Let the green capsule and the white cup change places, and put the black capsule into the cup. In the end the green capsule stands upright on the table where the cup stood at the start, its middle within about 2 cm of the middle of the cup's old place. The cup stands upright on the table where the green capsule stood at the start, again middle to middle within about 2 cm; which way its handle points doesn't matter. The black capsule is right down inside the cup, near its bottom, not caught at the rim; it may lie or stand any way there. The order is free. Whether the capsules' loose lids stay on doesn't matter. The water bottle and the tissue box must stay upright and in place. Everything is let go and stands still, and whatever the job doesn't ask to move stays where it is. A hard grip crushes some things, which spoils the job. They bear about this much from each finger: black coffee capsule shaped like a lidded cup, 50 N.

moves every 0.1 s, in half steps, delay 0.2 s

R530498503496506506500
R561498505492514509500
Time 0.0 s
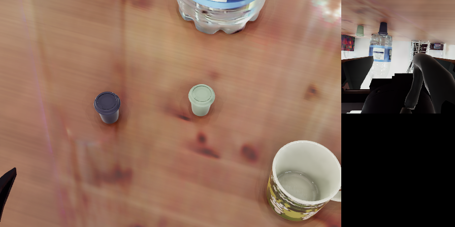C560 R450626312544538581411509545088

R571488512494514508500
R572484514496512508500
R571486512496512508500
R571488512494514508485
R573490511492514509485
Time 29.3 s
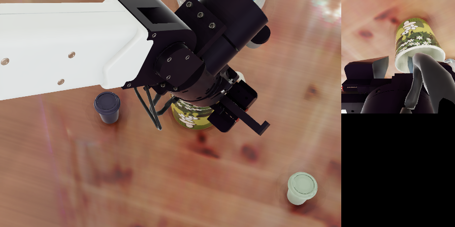C560 R519639339532587536431495572032

hold
hold
R500474500
R499448498
R490442495498498501500
R484452490
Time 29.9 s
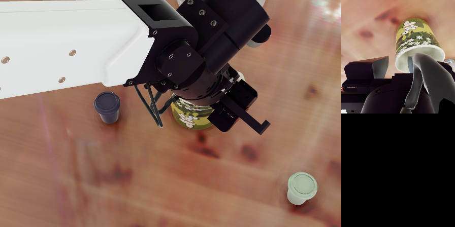C560 R519637339532588536431495572032

R468474485493496504500
R458482482491494505500
R442498479489492506510
R431510477488490508510
R453508486493494504506
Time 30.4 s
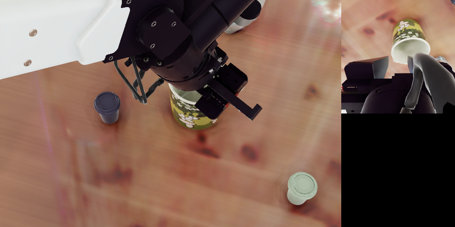C560 R513629336529590533429497570034

R453510492493494504510
R442516496491492505510
R448514501493492504505
R447514507491494505510
R446514514491494505510
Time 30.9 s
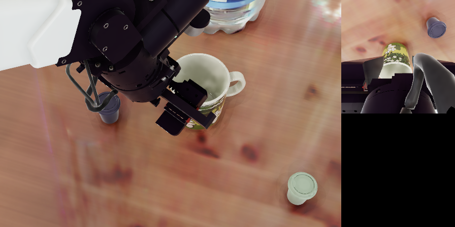C560 R499633333522594527424499565050

R446514514492494507506
R458510514493496504500
R466508513495498504500
R470508512495498504500
R478508509
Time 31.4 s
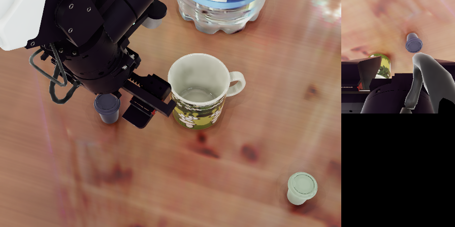C560 R487636337516596522420500560060

R481506506497500503500
R483504506
R485504505497500503500
R487504506
R487506504496500501500
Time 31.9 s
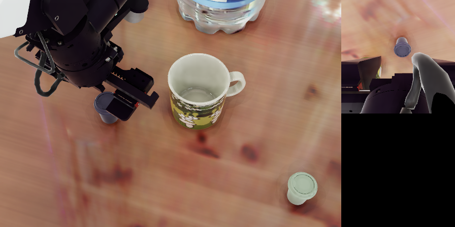C560 R482637339514597520419500559060

R489504504
R494500502
R497500499
hold
hold
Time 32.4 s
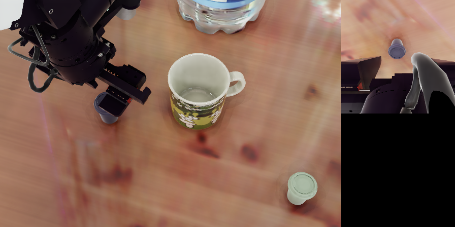C560 R480638340513597518418500558060

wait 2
R501510502
R504518505
R506522506
R506518504
R504516505
R506516504
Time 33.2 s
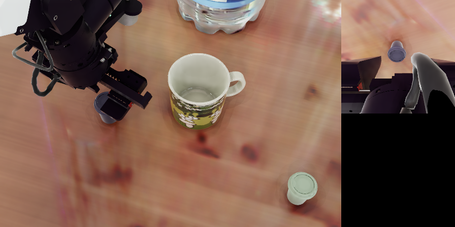C560 R481642341513598518419500558060

R505514503
R503512501
R503510501
R503508501498500501460
R503504501498500501460
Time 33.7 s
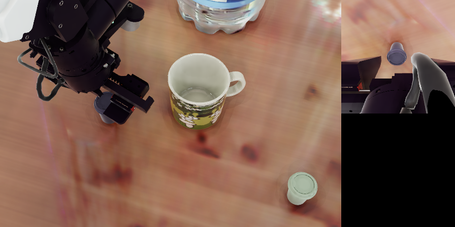C560 R481645341513597518419500558060

R502502499500500500460
R499500498500500500465
R500500500500500500465
R500500500500500500465
hold
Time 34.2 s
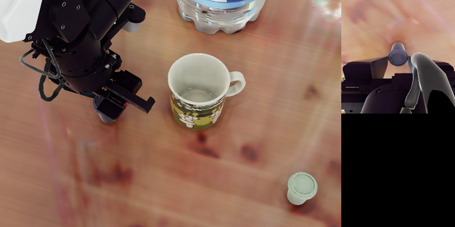C560 R481645341513598518419500558035

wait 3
R499476498
R499450498
R502430499
R504426499
R509434497499502503490
R516442497499504503490
